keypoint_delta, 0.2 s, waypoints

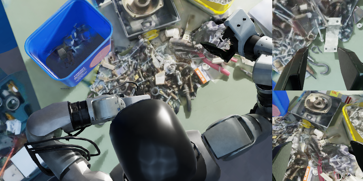R 201 812 318, -61 59 53, 68 5 73, 82. L -36 958 131, 15 99 4, 17 2 -98, 39. Camera 1016, 0 98 20, 100 0 0

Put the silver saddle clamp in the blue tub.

R500500500497500497503500503 L505507494502499499505501490
